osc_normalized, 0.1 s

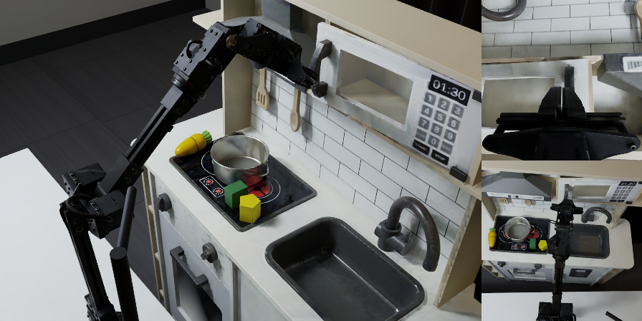R 348 -47 331, 82 -13 -56, 15 99 0, 4. Camera -164 -530 699, 50 62 -60, 78 -63 0

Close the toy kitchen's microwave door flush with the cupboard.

[0.021, 0.002, 0.002, 0.003, 0.002, 0.003, 0.86]
